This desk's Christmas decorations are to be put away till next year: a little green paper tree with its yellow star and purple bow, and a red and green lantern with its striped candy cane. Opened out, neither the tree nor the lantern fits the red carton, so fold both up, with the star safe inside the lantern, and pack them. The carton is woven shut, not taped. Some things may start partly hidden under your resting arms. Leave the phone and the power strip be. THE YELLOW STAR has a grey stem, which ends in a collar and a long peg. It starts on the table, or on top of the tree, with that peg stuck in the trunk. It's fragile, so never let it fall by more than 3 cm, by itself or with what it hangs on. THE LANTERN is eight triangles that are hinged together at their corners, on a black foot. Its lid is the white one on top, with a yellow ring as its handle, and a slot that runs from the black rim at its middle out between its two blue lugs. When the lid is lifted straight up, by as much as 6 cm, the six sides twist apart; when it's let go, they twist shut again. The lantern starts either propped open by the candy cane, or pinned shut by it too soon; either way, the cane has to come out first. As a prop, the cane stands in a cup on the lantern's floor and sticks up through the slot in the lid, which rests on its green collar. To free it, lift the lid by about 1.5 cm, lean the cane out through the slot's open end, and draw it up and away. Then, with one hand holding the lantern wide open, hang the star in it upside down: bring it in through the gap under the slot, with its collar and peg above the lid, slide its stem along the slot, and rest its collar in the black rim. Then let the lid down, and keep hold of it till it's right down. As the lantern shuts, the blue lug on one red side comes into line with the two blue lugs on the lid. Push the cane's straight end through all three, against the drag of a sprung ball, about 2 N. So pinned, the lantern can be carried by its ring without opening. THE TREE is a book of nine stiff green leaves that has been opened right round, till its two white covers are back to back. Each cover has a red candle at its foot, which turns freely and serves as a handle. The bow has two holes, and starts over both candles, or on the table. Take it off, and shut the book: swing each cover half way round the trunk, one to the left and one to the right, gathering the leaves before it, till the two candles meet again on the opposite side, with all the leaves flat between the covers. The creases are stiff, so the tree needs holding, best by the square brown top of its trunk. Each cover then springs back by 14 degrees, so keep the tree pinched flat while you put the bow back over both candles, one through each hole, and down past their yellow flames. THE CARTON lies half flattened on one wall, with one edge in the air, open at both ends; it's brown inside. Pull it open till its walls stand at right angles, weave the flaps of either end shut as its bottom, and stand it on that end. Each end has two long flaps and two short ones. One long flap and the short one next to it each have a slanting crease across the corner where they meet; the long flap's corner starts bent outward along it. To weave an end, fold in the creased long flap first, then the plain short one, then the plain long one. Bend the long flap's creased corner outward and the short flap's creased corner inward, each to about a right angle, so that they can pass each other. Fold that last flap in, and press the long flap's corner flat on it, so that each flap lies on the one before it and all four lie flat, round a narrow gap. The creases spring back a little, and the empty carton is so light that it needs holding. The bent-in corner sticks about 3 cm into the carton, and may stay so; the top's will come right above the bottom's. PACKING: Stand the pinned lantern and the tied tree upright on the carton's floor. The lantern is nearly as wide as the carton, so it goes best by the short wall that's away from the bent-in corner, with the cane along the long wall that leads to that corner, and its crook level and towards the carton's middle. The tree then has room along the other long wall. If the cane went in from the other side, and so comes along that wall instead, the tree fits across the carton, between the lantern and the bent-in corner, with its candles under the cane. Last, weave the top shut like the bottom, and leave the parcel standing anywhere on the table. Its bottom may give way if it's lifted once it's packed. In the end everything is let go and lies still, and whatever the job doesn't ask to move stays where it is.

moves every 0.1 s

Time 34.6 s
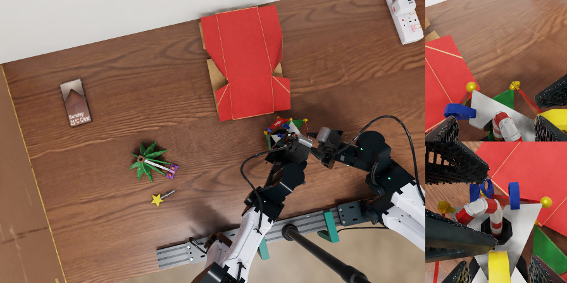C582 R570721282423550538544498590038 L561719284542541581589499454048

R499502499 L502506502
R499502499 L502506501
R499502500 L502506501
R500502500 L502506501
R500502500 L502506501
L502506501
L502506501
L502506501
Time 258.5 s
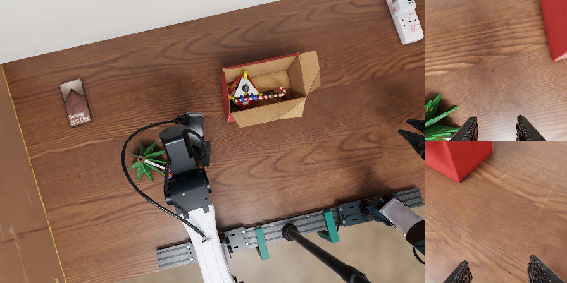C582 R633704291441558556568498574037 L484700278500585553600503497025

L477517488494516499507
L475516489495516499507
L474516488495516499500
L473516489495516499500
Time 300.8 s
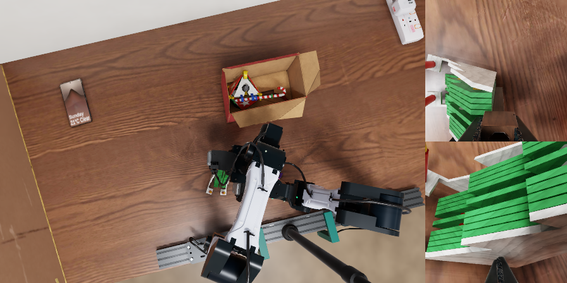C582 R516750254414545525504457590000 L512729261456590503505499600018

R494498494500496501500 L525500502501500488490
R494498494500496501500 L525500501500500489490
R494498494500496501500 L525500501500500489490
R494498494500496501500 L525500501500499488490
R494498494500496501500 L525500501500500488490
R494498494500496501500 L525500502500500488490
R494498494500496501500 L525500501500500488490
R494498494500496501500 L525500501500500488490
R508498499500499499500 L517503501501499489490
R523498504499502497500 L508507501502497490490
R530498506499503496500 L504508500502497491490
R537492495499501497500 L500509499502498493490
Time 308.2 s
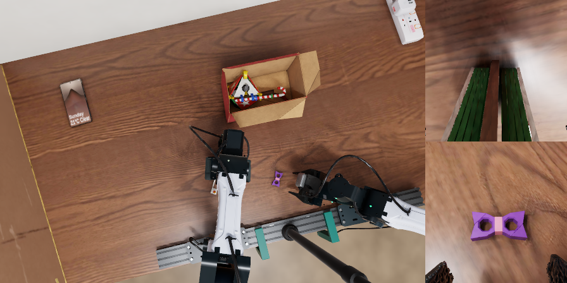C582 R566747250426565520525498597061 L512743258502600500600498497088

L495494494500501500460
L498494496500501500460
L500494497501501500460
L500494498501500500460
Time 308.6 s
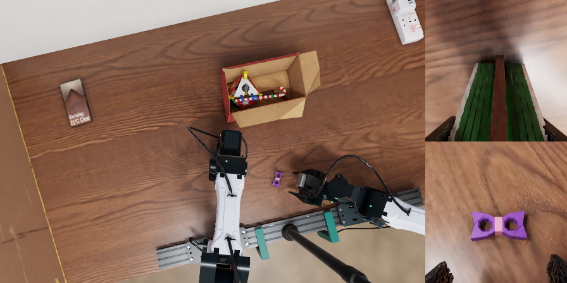C582 R566747250426565520525498597061 L511743257502600499600498496046

L500494498502500500460
L500494498502500500460
L500494498501500500460
L500494498
L500494499
R493510501500501499506 L500494499
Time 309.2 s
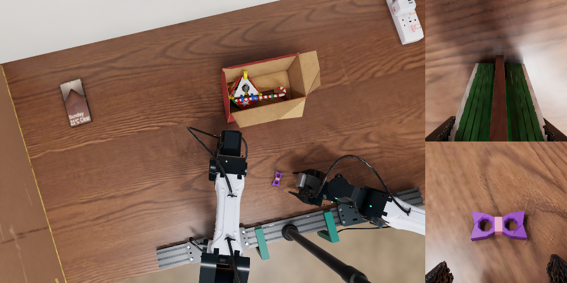C582 R565746251425563521525498597062 L511743257502600499600498496046

R485519503501502499506 L500494499
R481523505500503498506 L500488501502500500490
R481518507499504498500 L501484506504500500490
R482505508500504501500 L501484509504500500490
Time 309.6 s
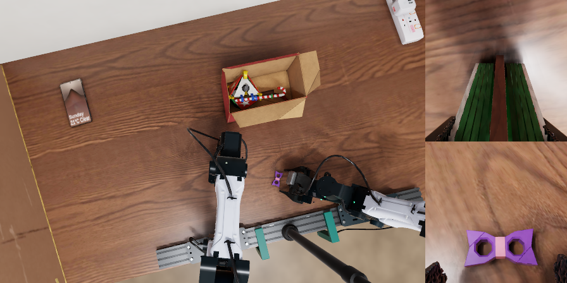C582 R560753252426564521526499596069 L511741255501600497600498496046

R484503507500503501500 L501487512505483500490
R488507505 L501489511505468500490
R492508503 L501490510504468500490
R494509502500501498500 L501490510504462500490
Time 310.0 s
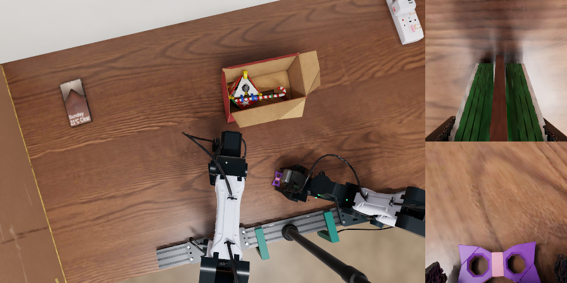C582 R557756253426564522528499596069 L511741255501600498599499515046

R494507502 L501490510504459500490
R493505502500501499500 L501491510505461500490
R494503502 L501491510504455500490
R496501501 L501491510504449500490
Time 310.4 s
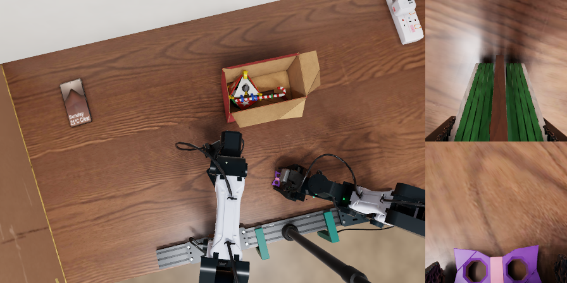C582 R556757254426564522528499596069 L511741255501600498584500554046

R497501500 L501491510504443500490
R498501500 L501491510504440500490
R498501500 L501491510504438500490
R497501500 L501491510504437500490
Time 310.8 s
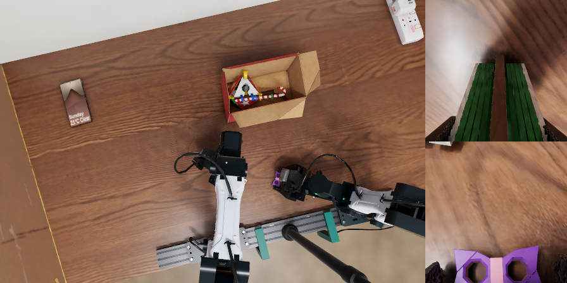C582 R556757254426564522528499596069 L512741255500600499543501590046

R497501500 L501494510504454500490
R497501500 L501497510504471500490
R497501500 L501500510504484500490
R498501500 L501503508503491500490
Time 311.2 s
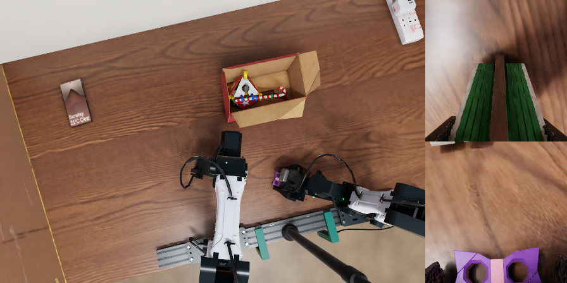C582 R556757254426564522528499596069 L512741255500600500516501599046

L500504506503495500490
L500504503501497500490
L500503501
L500502501
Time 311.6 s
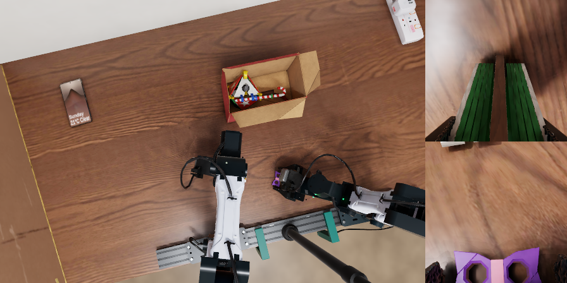C582 R556757254427564522528499596069 L512741256500600502513498599046

L500502501
L500502502
L500502502
L500502502
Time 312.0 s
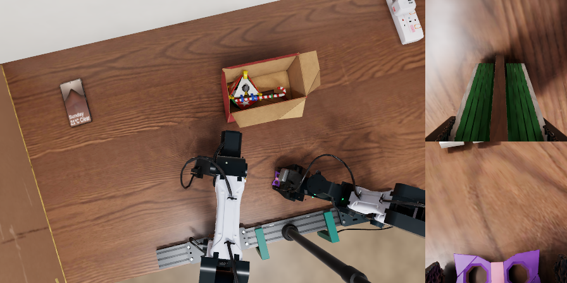C582 R556758254427564522528499596069 L512741256500600502513498599046

L500502501
L500502501
L500502501
L500502501
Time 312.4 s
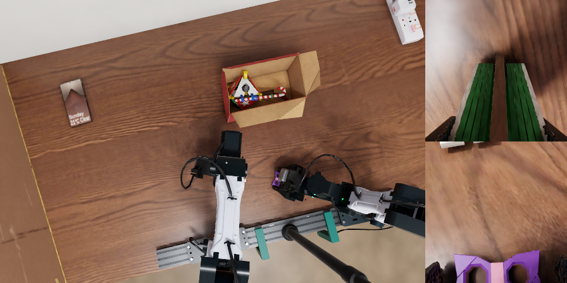C582 R556758254427564522529499596069 L512741256500600502513498599046

L500502501
L500502501
hold
hold
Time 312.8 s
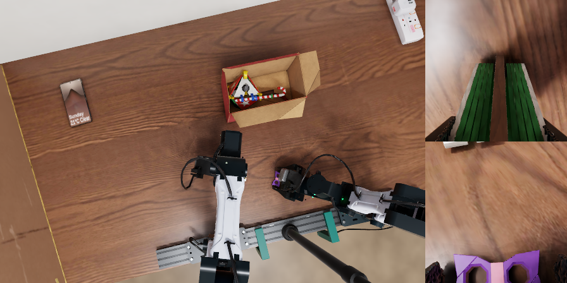C582 R556758254427564522529499596069 L512741257500600502512498599046

hold
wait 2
R500500500500500500460
R500500500500500500460
R500501499500500500460
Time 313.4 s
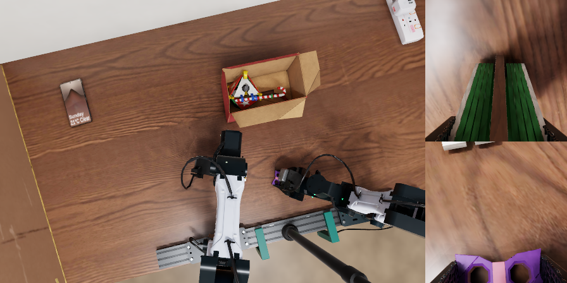C582 R556757254427564523529499596049 L512741257500600502512498599046

R500501499500500500460
R500501499500500500460
hold
hold
R502484501
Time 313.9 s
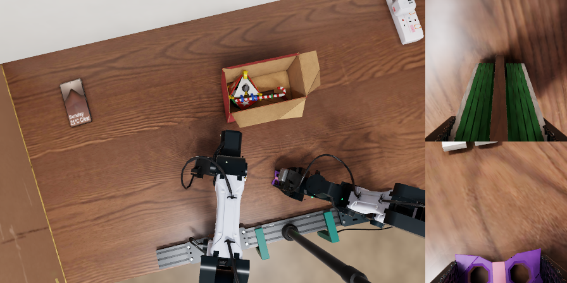C582 R555757254427564523529499596049 L512742257500600502512498599046

R503467503498500501490
R494456504500498504490
R477449507502496509490
R464460506501491507490
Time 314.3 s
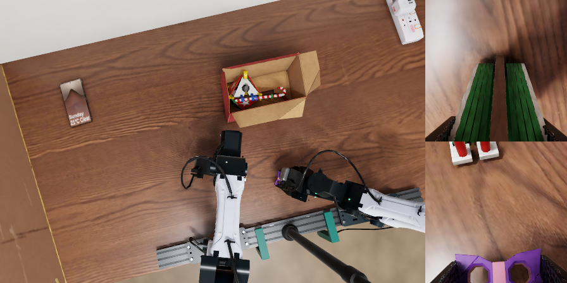C582 R556750254430569521529500596049 L512742257500600502512498599046

R462473504501488504490
R471483502501489503490
R477488502502490502490
R480488504502492503490
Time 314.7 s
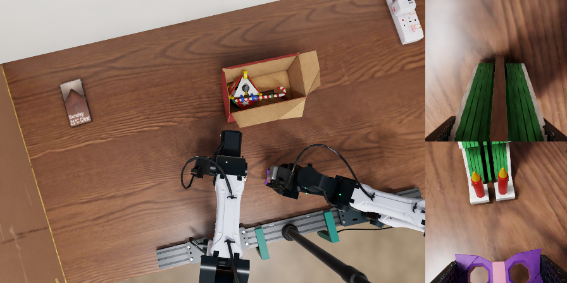C582 R546745254428568514520501598049 L512742257500600502512498599046

R478487506503493503490
R481487506502494503490
R487489504502496503490
R488490503502497504490
